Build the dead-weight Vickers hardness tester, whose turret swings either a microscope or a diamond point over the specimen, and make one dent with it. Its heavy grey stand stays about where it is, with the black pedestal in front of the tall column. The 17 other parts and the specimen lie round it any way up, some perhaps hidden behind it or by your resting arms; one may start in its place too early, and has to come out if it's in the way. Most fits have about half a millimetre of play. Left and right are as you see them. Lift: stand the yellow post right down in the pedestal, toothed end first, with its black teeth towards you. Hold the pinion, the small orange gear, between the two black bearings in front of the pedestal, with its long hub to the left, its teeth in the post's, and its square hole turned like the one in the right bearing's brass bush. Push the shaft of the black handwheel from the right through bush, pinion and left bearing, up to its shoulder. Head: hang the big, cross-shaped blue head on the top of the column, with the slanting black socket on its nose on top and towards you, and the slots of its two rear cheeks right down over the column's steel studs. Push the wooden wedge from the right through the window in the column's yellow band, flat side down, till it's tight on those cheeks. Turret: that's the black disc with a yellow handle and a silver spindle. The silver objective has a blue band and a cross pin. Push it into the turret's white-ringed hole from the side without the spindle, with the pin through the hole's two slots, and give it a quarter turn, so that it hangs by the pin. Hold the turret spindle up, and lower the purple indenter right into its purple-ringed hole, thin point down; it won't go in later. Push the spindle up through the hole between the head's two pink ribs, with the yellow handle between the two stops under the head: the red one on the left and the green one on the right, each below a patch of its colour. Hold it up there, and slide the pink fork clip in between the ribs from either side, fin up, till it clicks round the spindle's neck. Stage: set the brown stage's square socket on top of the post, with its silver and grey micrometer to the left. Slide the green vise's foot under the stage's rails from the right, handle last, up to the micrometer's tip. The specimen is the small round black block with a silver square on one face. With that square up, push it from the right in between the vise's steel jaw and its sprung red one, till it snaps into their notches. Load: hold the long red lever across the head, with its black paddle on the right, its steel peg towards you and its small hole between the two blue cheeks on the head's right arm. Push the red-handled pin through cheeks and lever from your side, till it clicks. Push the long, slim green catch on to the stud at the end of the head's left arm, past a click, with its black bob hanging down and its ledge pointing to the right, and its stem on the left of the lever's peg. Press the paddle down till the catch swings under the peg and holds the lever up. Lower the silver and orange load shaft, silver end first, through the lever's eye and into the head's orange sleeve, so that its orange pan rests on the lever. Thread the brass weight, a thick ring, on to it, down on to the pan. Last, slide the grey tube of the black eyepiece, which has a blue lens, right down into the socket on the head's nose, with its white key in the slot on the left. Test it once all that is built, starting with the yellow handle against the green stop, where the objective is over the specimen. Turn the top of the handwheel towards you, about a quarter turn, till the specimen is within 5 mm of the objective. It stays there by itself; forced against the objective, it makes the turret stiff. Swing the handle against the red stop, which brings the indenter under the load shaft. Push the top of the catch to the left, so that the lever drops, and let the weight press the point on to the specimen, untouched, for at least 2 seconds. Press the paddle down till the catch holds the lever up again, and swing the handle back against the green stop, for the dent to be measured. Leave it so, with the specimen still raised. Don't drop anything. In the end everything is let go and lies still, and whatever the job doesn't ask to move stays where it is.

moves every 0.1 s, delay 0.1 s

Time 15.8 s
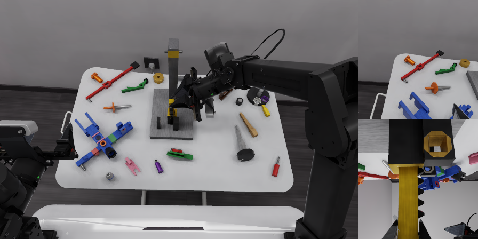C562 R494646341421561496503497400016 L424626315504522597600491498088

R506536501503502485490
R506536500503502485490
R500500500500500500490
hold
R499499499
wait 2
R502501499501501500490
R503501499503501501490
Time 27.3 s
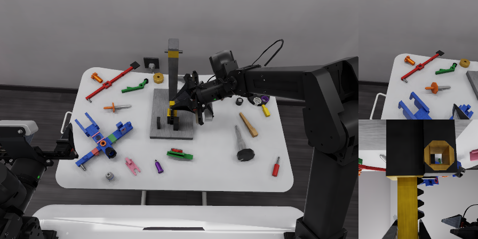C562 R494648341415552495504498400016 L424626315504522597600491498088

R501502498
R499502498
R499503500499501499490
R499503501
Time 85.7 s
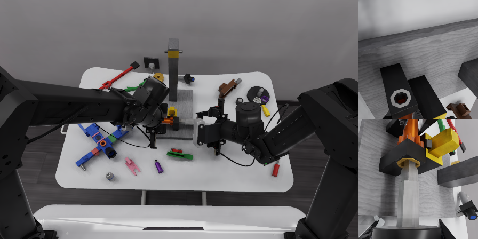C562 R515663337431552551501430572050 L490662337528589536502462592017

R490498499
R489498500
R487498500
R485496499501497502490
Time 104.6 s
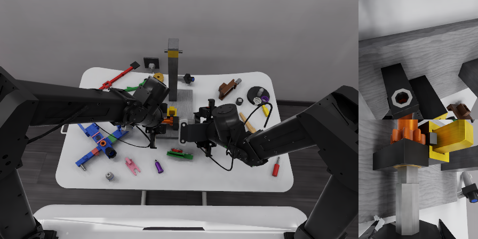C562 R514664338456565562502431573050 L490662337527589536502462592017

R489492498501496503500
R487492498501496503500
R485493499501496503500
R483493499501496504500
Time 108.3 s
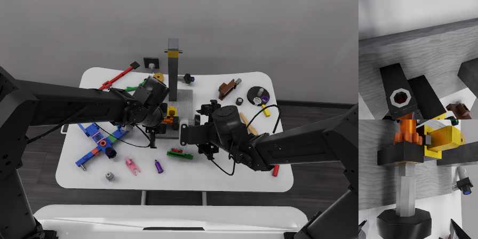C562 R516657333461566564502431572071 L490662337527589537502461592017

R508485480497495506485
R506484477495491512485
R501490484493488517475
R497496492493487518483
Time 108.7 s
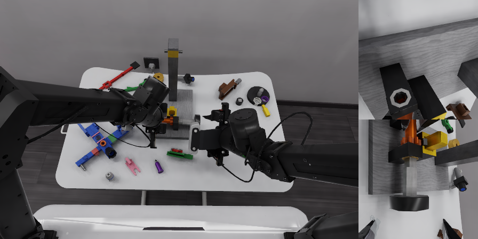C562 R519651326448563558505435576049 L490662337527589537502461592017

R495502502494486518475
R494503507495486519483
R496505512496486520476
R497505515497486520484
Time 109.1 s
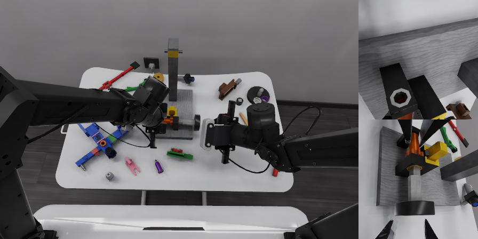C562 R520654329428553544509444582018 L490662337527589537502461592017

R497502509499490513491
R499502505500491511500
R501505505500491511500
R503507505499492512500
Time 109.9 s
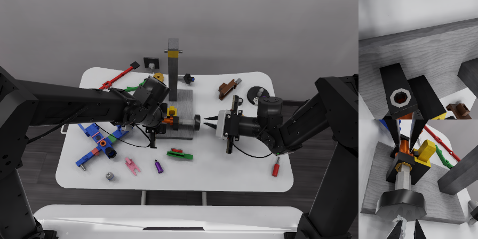C562 R521660335411534530509449586009 L490662337527589537502461592017

R496505500498494508500
R497505499499495508500
R497502498499496505500
R498499498499497503500
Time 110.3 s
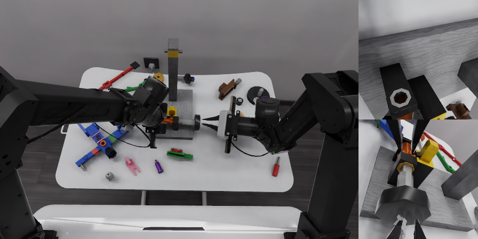C562 R520662336407528526510451587009 L490662337527589537502461592017

R498499498500498502500
R499500496
R499500496
R499500497
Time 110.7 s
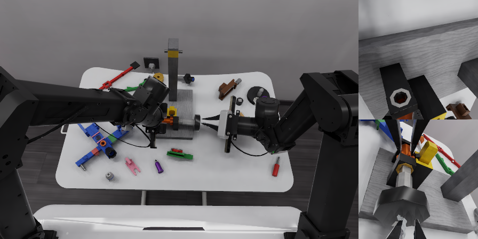C562 R520661336407527525510451587009 L490662337527589537502461592017

R499500498
hold
hold
hold
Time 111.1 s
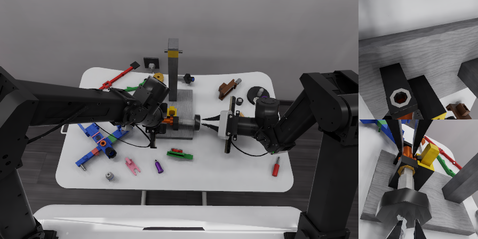C562 R520661336407526524509452587009 L490662337527589537502461592017

R497501499
R494501499499499499500
R496501500
R497501500
R497500501
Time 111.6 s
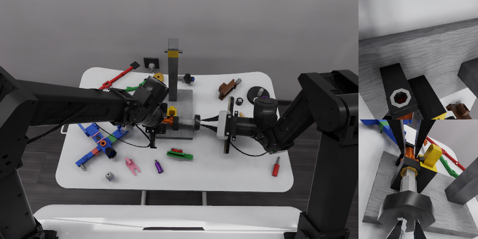C562 R519662335406526523508453588009 L490662337527589537502461592017

R496499501
R495499500
R494499500
R493498500501499500500
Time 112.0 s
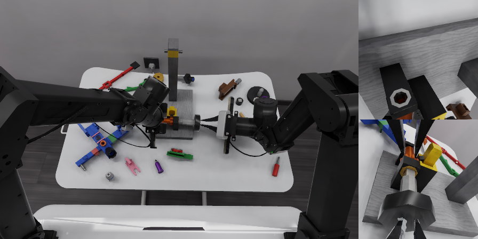C562 R519662336407527524509453588009 L490662337527589537502461592017

R494498500
R494498500
R494498500
R494498500
R494498500
R494498500
R494498500
R494498500
R494498500
R494498500
R494498500
R494498500
R494498500
R494498500
R494498500
R494497500 L500500499
R495497499 L500499499
R495496499 L500499498
R495496499 L500499498
R495496499 L500499498
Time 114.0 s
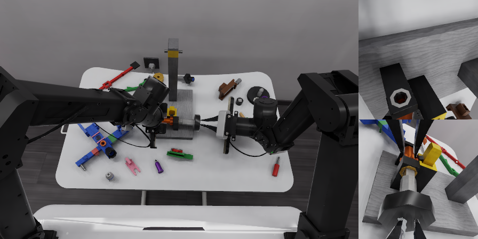C562 R519662336407527524509454588009 L490662337527589537502461592017

R495496499 L500499498
R494496499 L500500498
R494497499
R496498499
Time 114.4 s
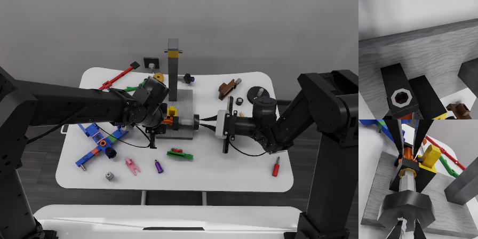C562 R518661336407527524509453588009 L490662337527589537502461592017

R498498498
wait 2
R499499499
R497499499
R496499499
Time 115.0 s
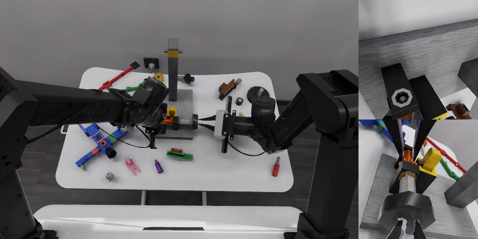C562 R517661336407527523508452588009 L490662337527589537502461592017

R495499499
R495500500
R496500500
R497500500
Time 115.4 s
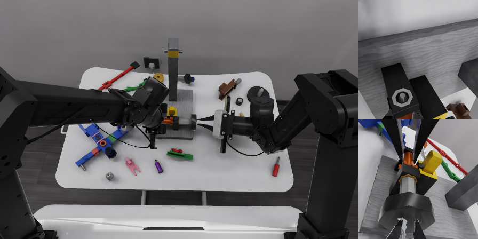C562 R516661335407527523508453588009 L490662337527589537502461592017

R498500500
R498500500
R498500500
R498500500
hold
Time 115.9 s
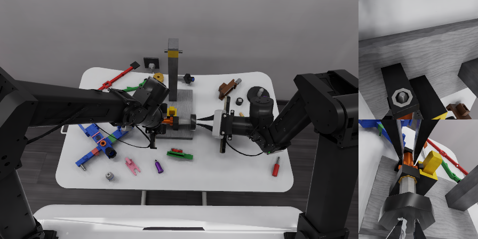C562 R515661336407527523508453588009 L490662337527589537502461592017

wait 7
R505500500 L500500500500499500522
R512500499 L500500500500499500522
R519496499 L499496497500500500518
R525494501 L494496490
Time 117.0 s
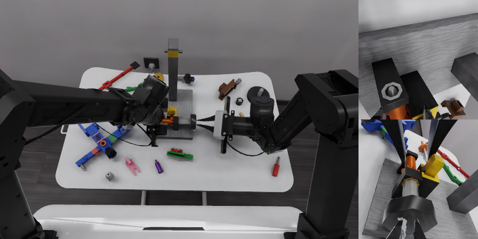C562 R516660334406525521507453588009 L491660338529587539500459591036

R533491502497507498500 L492493487497500502500
R538489499494510497500 L491493485496500503500
R538490499493511497500 L490497483495501503500
R538490498491514496500 L479499478495504509500
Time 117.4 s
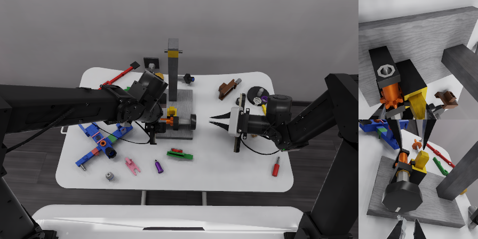C562 R528653334408527527513455588009 L490653337530586541499457590037

R539490496489516496500 L470499473495507515500
R529495499491513496500 L474503477495506514500
R530497500490515496500 L473509479494506516500
R534494498488517496500 L469513478494508519500
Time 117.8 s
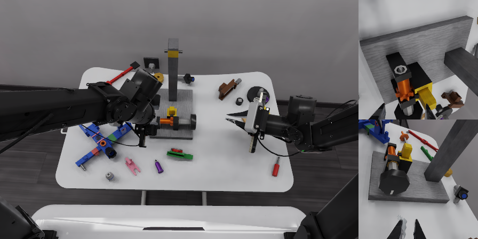C562 R538648333412531536524462590009 L483650333522589539509458590037

R530495500491515497500 L473512480495507516500
R530495499490515497500 L473512481495507516500
R534492497489517497500 L471512481495508517500
R532492498490515497500 L473511482495507516500
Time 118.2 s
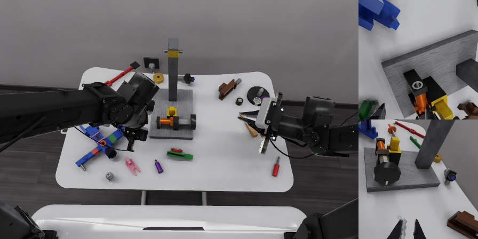C562 R548642332420536548538469587009 L475650329510592537523462589037

R531493496489515498500 L473511482496507516500
R535490496488516498500 L471512482496507518500
R533490497490515498500 L473511483496507517500
R533491494489515498500 L473511483496508517505
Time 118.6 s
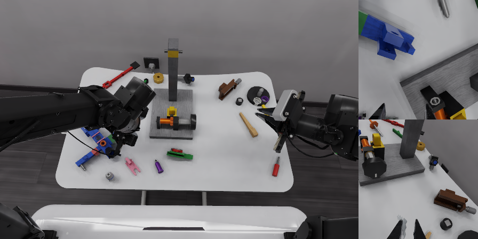C562 R556637331427541555549475584009 L469651326500593537533465588037

R535490492487517498500 L470511482496509519505
R530492494490514498500 L474510484496507516500
R529496490488515498500 L473510484496507518500
R534495487486518499500 L470510484497509520500
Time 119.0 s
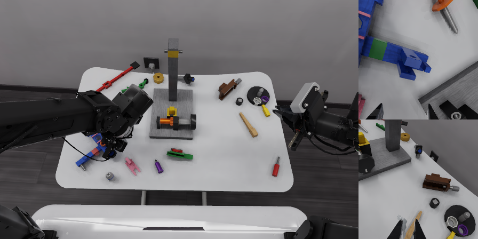C562 R566631329437548561562484577009 L461652324487592538546471584041

R527497491489514498500 L466512484497511523500
R514504494492507499500 L467512486497511523500
R507507496495504499500 L468514489498511523500
R507505498497503498500 L471514491498510522500
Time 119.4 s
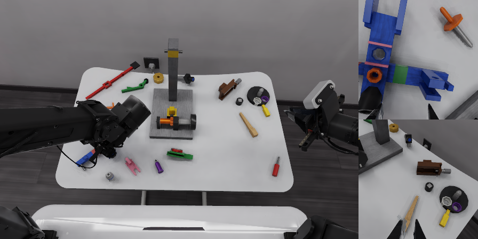C562 R572629327443552563569489571009 L452655321472586542561482577041

R507505499497503498500 L478511492497507517500
R507505499497503498500 L482511494497505513500
R505504499498502499500 L484513495497504511500
R504502499 L484514494496504510500
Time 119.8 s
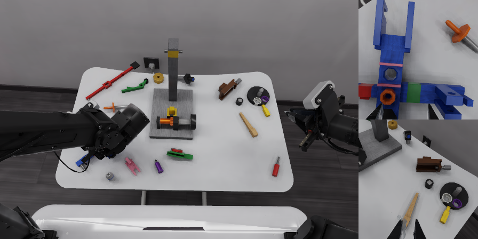C562 R572630327444554563570490570009 L448657322465582545567489573041

R502501499 L485512495496503509500
L485511494496503508500
L485511494496503508500
L486510494496503508500
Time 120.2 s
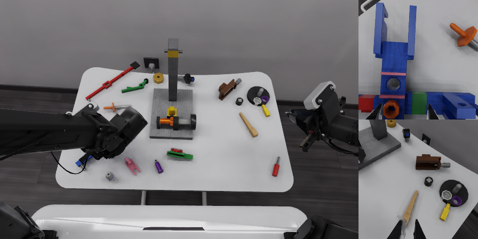C562 R573630327445555563571491570009 L445660323462580546570492571041

L487510494496502508500
L489508493496501507500
L490507491496501506500
L490506491496501506500
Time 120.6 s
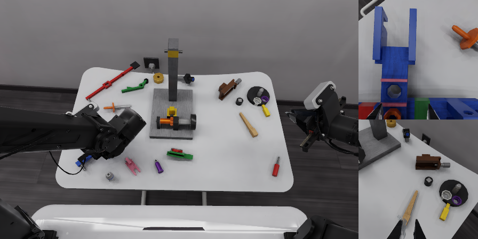C562 R573630327445555563571491570009 L444661323461579547571494570041

L491506491496501506500
L491505491496501505500
L491505491496500505500
L493504492496500504500
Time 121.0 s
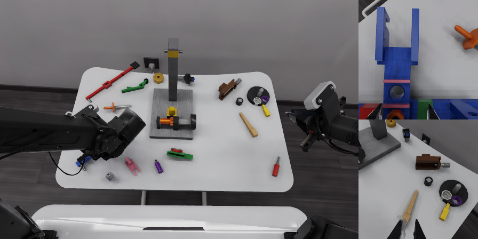C562 R573630327445555563571490570009 L443662323460579546572496570041

L496502495498500503500
L498501498
hold
hold
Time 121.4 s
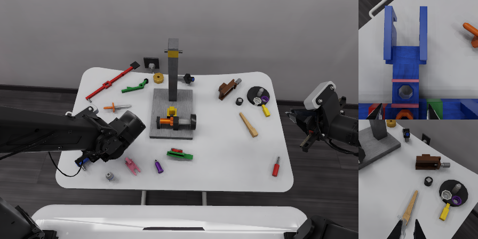C562 R573630327445555563571490570009 L442662321457579545572500569041

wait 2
L495509505
L490517510
L491517512
L496513511
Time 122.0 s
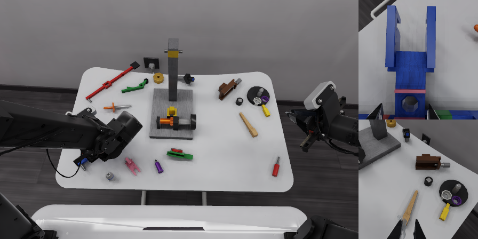C562 R573630327445555563571490570009 L438667323456578544571501570041

L500508507
L501505504
L503502502
L502502501
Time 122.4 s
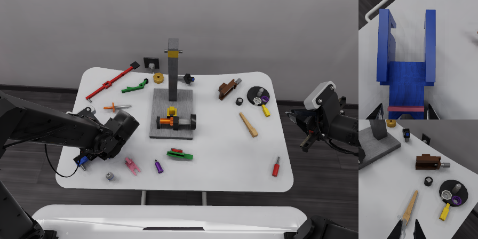C562 R573630327445555563571490570009 L437669325456578545571500570041

L503502501
L503501501
L502501501
L502500501500500499460
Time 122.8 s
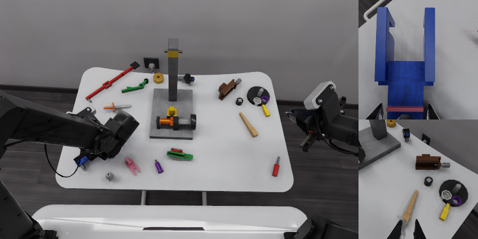C562 R573630327445555563571490570009 L437669325457579544572500570041

L501500501500500500460
L501500500500500500472
L500500500500500500473
L500500500500500500473
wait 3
L501489499
L501477499
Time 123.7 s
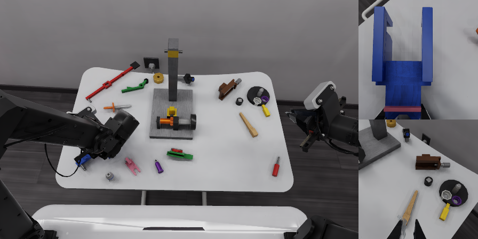C562 R573630327445555563571490570009 L438669325457579544572500569028

L501469499
L500468499
L498480498
L497490499
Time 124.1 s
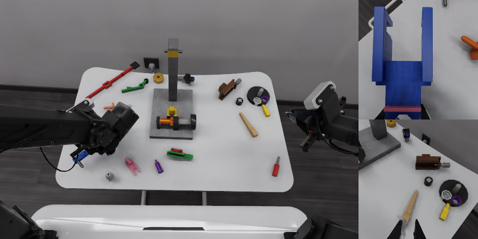C562 R573630327445555563571490570009 L439659325458579544572500569028

L497497500
L498497501
L499497501
L499497501
L499497501
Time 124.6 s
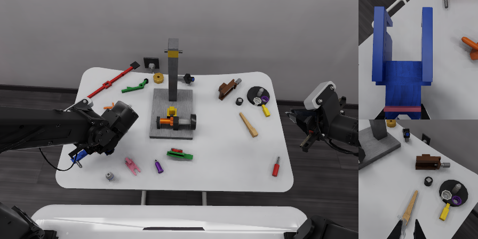C562 R573630327445555563571490570009 L439659324458579544572501569028

L498497501
L498498501
L499499501
hold
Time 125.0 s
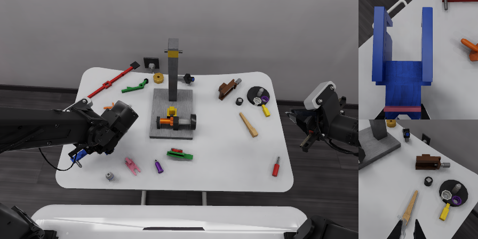C562 R573630327445555563571490570009 L438658324457579544572500569028

hold
hold
L515483508498506500490
L531467516495513499490
L541457519493517499490
